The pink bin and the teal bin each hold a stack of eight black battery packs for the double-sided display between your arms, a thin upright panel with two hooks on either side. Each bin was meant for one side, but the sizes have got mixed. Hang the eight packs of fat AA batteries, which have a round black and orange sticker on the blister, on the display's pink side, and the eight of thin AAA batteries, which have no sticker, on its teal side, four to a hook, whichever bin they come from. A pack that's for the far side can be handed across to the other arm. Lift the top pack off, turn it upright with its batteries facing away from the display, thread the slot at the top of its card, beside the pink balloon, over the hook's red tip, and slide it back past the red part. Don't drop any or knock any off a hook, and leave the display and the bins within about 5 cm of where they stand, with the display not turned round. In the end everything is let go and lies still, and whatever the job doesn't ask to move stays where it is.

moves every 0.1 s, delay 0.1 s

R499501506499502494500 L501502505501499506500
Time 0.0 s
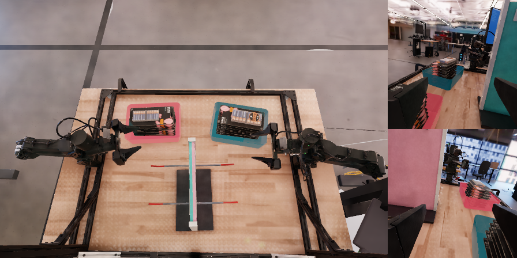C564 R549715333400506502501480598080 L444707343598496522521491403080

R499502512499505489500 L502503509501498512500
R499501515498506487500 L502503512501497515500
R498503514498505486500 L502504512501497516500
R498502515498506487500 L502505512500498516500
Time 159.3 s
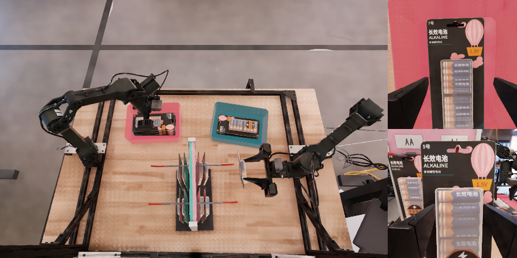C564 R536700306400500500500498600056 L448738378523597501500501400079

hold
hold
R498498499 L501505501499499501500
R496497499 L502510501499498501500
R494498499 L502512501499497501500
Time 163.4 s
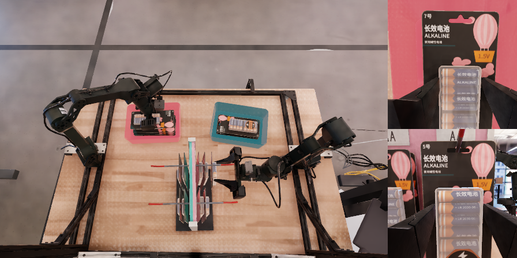C564 R511702306402480500500499600056 L450739378521598501503500400050

R496501499
R497501500
hold
hold
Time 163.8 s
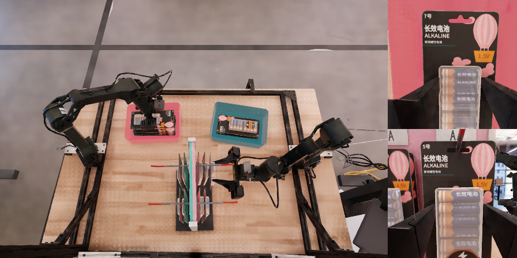C564 R509703306402479500500499600056 L450739378521598501503500400050

hold
hold
R500500500500500501525 L500495498501500499490
R500500500500500501525 L500491497
R500499500500500500522 L499490493503500498490
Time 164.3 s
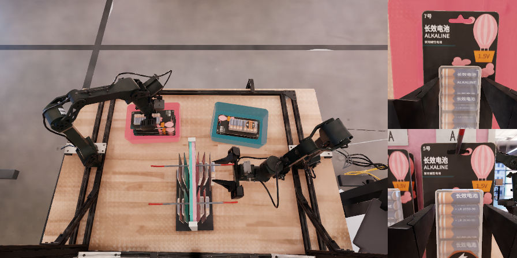C564 R509702306402479500500499600057 L450738378521598501503500400050

R500501500501500499505 L499491491504500497490
R505501500 L500491490504500496490
R510501501 L500492490503500496490
R512500501 L499493489503500496490
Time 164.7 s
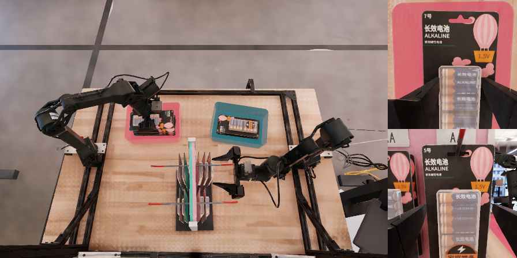C564 R510702306402479499499499600079 L450734374526596506503505400050

R512500501 L499493489503500496490
R512501502500500499500 L499493489503500496490
R512503504500500497500 L500493489503500496490
R510505508501500494500 L499494489503500496490
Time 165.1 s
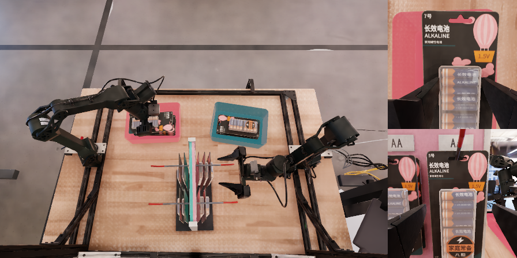C564 R515702306402479499499499600079 L450731370531595509503509400050

R508507511502501493500 L499494489503500495490
R506507512502501493500 L499495488503500495490
R507507512501501493500 L500494488503500495490
R506507511501501493500 L500494488503500495490
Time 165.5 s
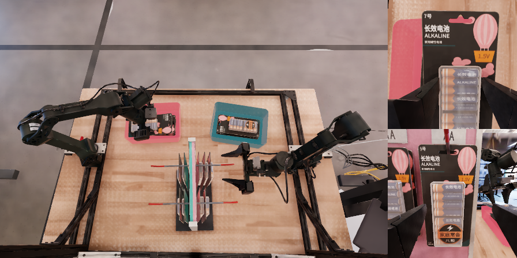C564 R519704310401488500500497600079 L450729365538592513504512401050

R505507512501501493500 L500495489504500494490
R505507512501501493500 L499495488503500494490
R505508513501501493500 L499495488503501494490
R504508513501501493500 L500494488503501494490
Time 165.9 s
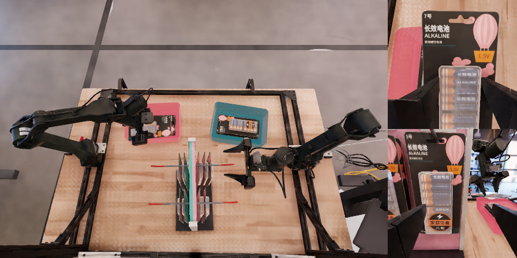C564 R521707314400496501501496600079 L450727362544588517505516401050

R504507512501501493500 L500495489503501494490
R504507512501502493500 L500494488503501493490
R504507513501502493500 L499495488502501493490
R504507513501502493500 L499495488502501493490
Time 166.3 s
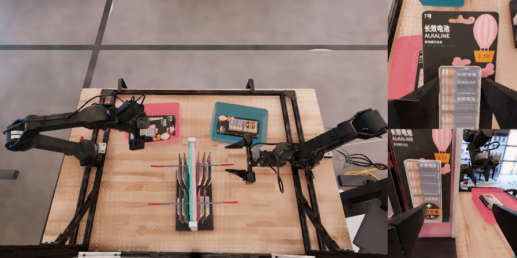C564 R523710320400507504503494600079 L450724356553583519504520402050

R504507513501502493500 L499495489502501493490
R504507512500502493500 L500495488503501493490
R504507512500502493500 L500494488502501493490
R504506513500502493500 L500494488502501493490
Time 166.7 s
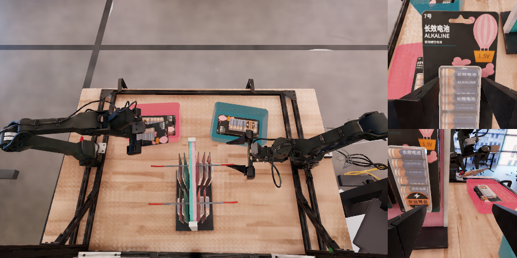C564 R524712325401516506505493600079 L449722352560577520505522403050

R504506513501501493500 L499495488502501492490
R504507513501502492500 L499495488502502492490
R504507512500502492500 L500495488502502492490
R505507512500502492500 L500495488501502492490
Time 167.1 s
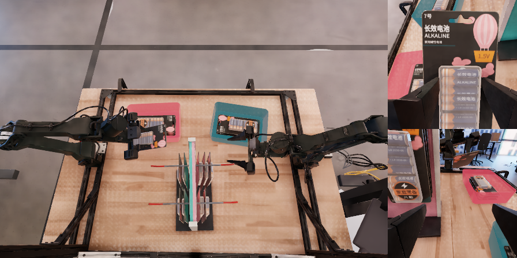C564 R526715330404527509507492599079 L449720346569569521505524403050

R505507513500502492500 L500495489501501492490
R504507512500502492500 L499495488501502493490
R504507513500502492500 L499494488501502492490
R505507513500502492500 L499494488501502492490
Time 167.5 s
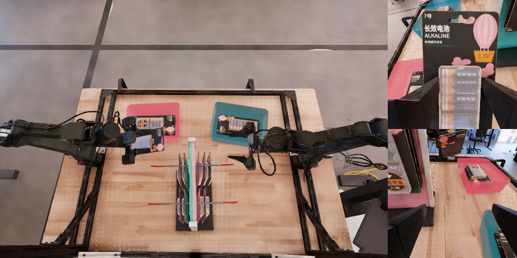C564 R528718335408538512509492599079 L449718342577561520505525403050

R505507513500502491500 L500495488501502492490
R505507512499502491500 L500495488500502492490
R504506512499501492500 L500495488500503492490
R504508512500501491500 L499494488500503492490
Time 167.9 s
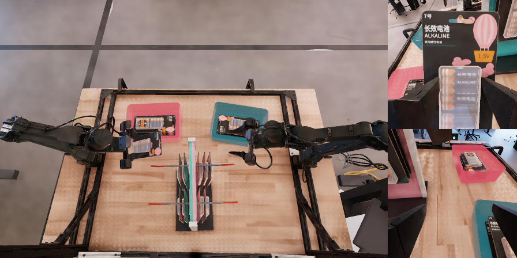C564 R530720340413547514511492599079 L449716337583553518505525403050

R505507512500502491500 L499495488500502492490
R505507512499502491500 L499494488500502491490
R505507513499502491500 L500494488499502491490
R505507512499502491500 L500495488499503492490
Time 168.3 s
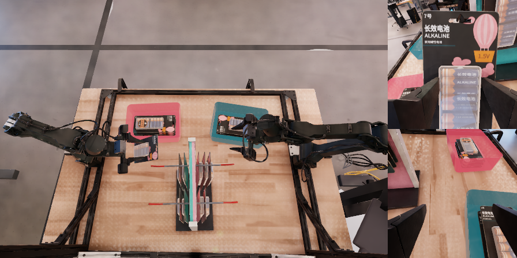C564 R532723345420559515513492599079 L449713332590542514504524403050

R505508512499501491500 L499495488499503493490
R505507513498501491500 L499495488499503493490
R505506512498501491500 L499495488499502492490
R505507512498502491500 L499495488498502492490
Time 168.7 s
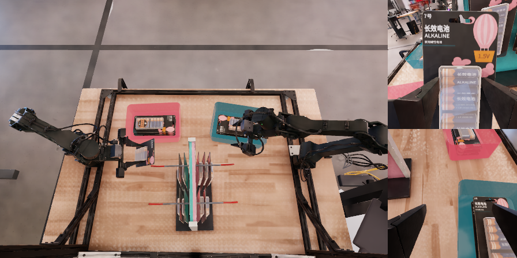C564 R534726350427567515513492599079 L449711327594534510502523403050

R505507512499502491500 L499494488498502492490
R505507512499501491500 L500494488498502493490
R506507512498501491500 L500494488498502493490
R506507512497501491500 L499494488498502493490
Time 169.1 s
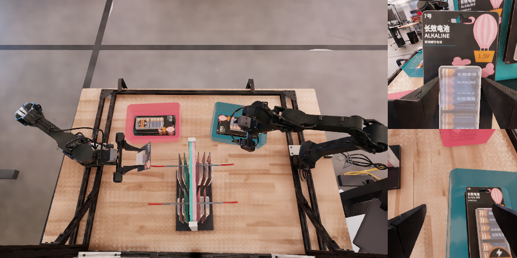C564 R537728355438577515515493599079 L449708322597522506502519402050

R505506512498501492500 L499495488498502493490
R505507512498501492500 L499495488498502494490
R505507512498501491500 L500495488497502494490
R505506512498501491500 L500495488497502494490
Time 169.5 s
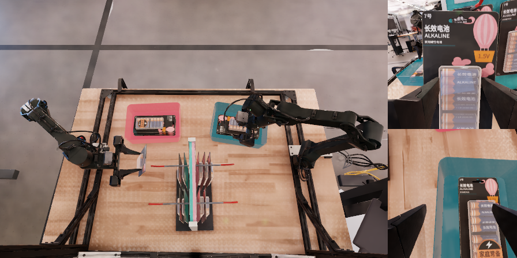C564 R539731360447584513516494599079 L448705317599512503501515401050

R506507511497501492500 L500494489497502494490
R504504507498500495500 L500497494498501497490
R503504507499500495500 L500498493498500498490
R503504508499500494500 L500497492498500497490
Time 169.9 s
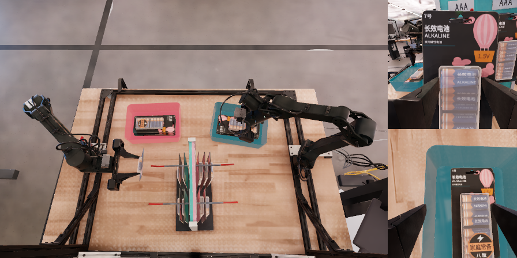C564 R541733364456589511516496599079 L448703313600506500500511401050

R504504508498501495500 L500496493498500496490
R503504506498501496500 L501497494498500497490
R503504507498500495500 L502497493497500498490
R503504506498500495500 L502497493497500498490
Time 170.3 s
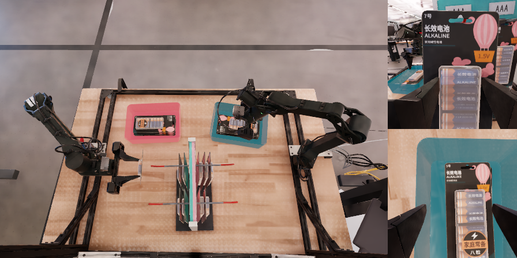C564 R542734367462592509517497599079 L449702310600502500500508400050

R503503505499500496500 L501498495497500498490
R502502504499500497500 L501498496498500498490
R502502505499500497500 L502498497498499498490
R503503505499500497500 L502498497498499498490
